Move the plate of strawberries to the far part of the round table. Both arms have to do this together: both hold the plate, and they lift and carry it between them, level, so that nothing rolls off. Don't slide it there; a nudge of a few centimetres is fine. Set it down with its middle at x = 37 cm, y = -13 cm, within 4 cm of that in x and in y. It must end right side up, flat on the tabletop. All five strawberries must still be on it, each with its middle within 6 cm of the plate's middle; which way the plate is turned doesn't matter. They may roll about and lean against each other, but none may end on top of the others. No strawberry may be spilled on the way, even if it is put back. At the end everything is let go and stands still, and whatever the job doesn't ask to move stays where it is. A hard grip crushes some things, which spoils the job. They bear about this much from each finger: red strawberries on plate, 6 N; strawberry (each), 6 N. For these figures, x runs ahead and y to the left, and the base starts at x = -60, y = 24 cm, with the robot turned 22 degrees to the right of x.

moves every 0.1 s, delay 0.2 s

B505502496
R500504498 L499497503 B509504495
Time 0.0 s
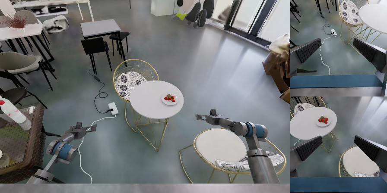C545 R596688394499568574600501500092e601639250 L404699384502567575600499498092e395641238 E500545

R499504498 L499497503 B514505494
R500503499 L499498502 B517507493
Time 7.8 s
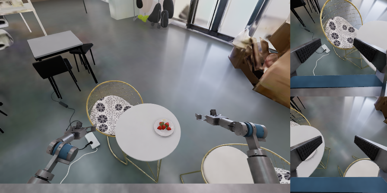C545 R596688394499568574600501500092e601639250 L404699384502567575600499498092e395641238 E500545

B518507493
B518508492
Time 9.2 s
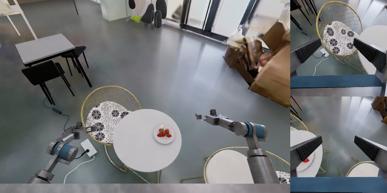C545 R596688394499568574600501500092e601639250 L404699384502567575600499498092e395641238 E500545

B518507493
B518508492
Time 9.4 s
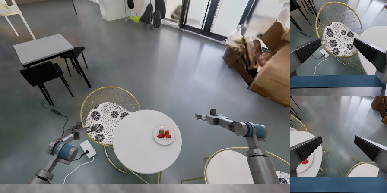C545 R596688394499568574600501500092e601639250 L404699384502567575600499498092e395641238 E500545

B518508492
B513506494
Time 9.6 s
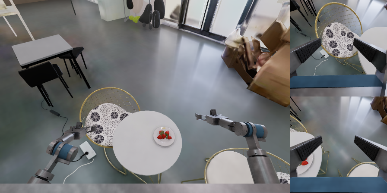C545 R596688394499568574600501500092e601639250 L404699384502567575600499498092e395641238 E500545

B509504497
B505502498
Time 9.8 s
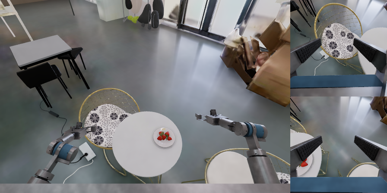C545 R596688394499568574600501500092e601639250 L404699384502567575600499498092e395641238 E500545

hold
hold
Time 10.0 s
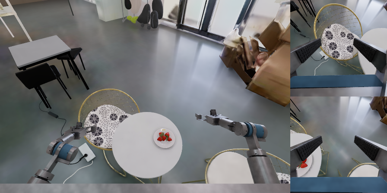C545 R596688394499568574600501500092e601639250 L404699384502567575600499498092e395641238 E500545

hold
hold
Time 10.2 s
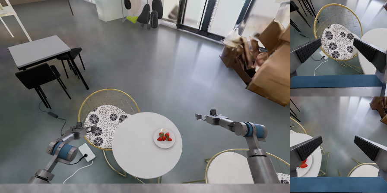C545 R596688394499568574600501500092e601639250 L404699384502567575600499498092e395641238 E500545

R497501498498500502460 L507500498499499498460
R494501496497500503460 L515500496497498496460
R488505490493501507460 L531503492494497492460
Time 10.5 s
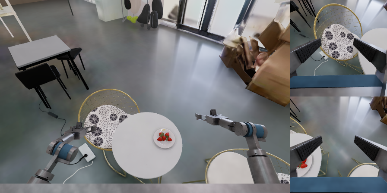C545 R596688393499568573600501501087e601639250 L404699383502567574600499499087e395642238 E500545

R483507487490501510460 L544503490492495489460
R479510485488501512471 L555504487490494486470
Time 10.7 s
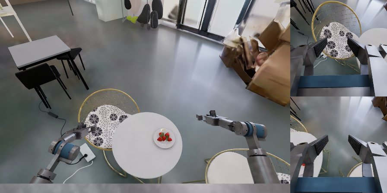C545 R594690391497571570600504501054e601639251 L408700382503569572600495500054e398642239 E500545

R478514483487501513485 L559505485489494484484e521499514
R478514483486501513500 L563505484488493484500e516498515
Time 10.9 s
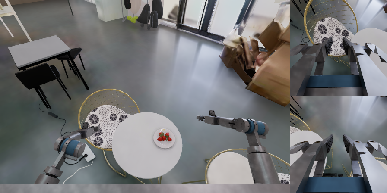C545 R591691388491576565599512499025e600638254 L419701379507574567599486505025e404642241 E500545

R478515484487501513500 L562506484489494486500
R478516484488501513500 L562507484490495486500
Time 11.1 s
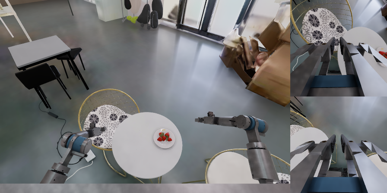C545 R586695385484581557598522496016e599637257 L432701376513578561596475513015e410641244 E500545

R479517483487501512500 L563508484489494485500e516497511
R478517484488501512500 L565509485489494486500e510497513
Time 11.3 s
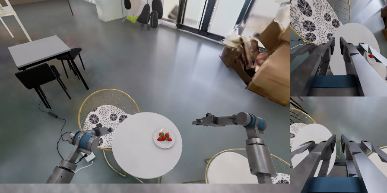C545 R582697382478583551596529494016e599637260 L441702373517581557593468518015e414641246 E500545

R478516485489501512500 L562510485491495488500
R479517485489501511500 L560511485492495488500
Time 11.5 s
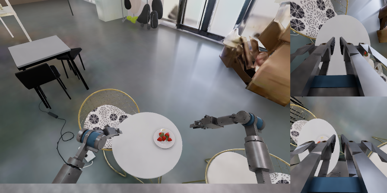C545 R577702377469586541592539489016e598635264 L459704368525583549586458527015e420640248 E500545

R479518486490501510500 L562511486492495488500e512496509
R480518487491501508500 L560512487492496490500e505497513
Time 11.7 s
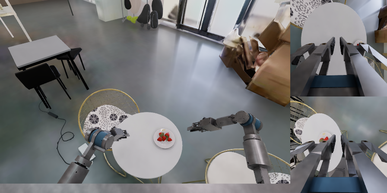C545 R572706374461586534588546485016e598634266 L472707365530584545581453534015e423639250 E500545

R480518487492501508500 L558514488493497491500
R481517490493500507500 L554514492495497492500
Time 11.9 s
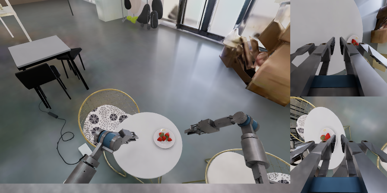C545 R568710371456585528584550480016e597633269 L486709361536584540575448540015e427638251 E500545

R483517491494500506500 L550515494495497493500e503495517
R487514496496500504500 L538517499496498495500e497496522
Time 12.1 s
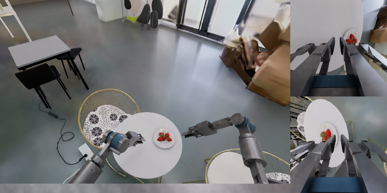C545 R564714368451584523581554477016e596632271 L497713359540584537571446545015e429636254 E500545

R489513499497500503500 L528518503498499496500
R493508502 L517514504
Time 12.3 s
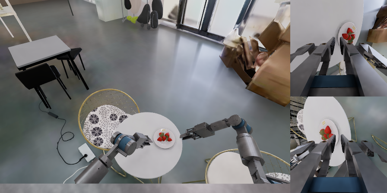C545 R560718366448583520579556474016e596631273 L508716357544583535567444549015e431635257 E500545

R496505502 L509510504e491498517
R498502501 L503505502e489500512
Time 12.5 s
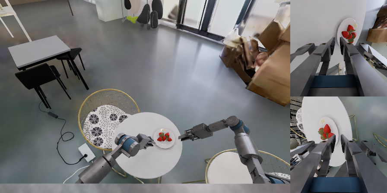C545 R559720366446582518578557473016e596630274 L512720358545582534566443550015e431634261 E500545

L500499503
hold
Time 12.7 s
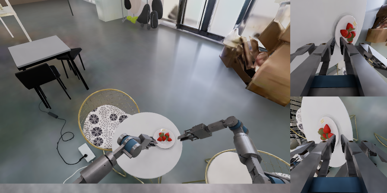C545 R558721366446582518578557473016e596630275 L515721359546582534565442550015e430634264 E500545

hold
R496504501 L500506503
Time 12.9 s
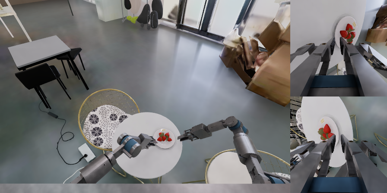C545 R558721366446582518578557473016e596630275 L515721359546582535565442550015e429634265 E500545

R491509501501501499500 L501511505
R488513502 L503513506e492495519
R487515502 L504514507e491493524
